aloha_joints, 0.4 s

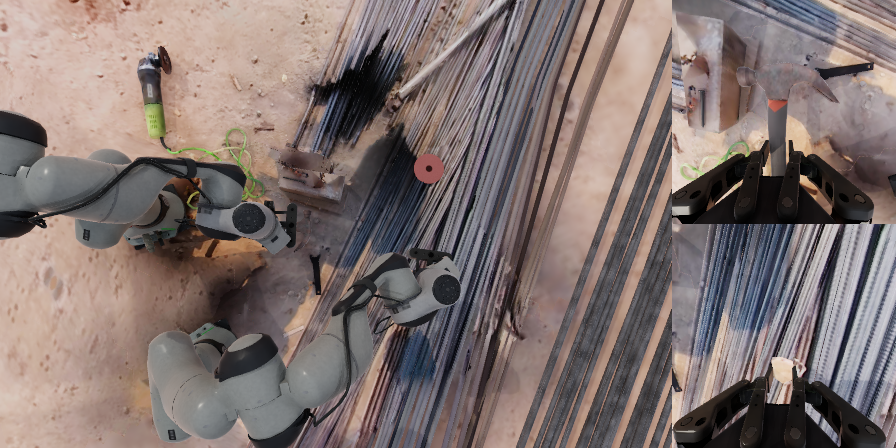R joints -15 37 13 -96 -11 131 -55, 676 -287 87, 0 0 -100, 85 -53 0, 32. L joints -32 -11 -1 -155 0 143 -7, 337 43 119, -1 2 -100, -44 -90 -1, 34. Camera 480 -109 1305, 3 6 -100, 92 -40 1
[-0.550, -0.187, -0.015, -2.713, 0.006, 2.496, -0.117, 0.39, -0.259, 0.652, 0.234, -1.673, -0.193, 2.291, -0.964, 0.37]

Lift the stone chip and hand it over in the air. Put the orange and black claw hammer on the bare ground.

[-0.553, -0.224, -0.014, -2.696, -0.003, 2.457, -0.109, 0.00, -0.258, 0.648, 0.233, -1.679, -0.186, 2.292, -0.968, 0.00]
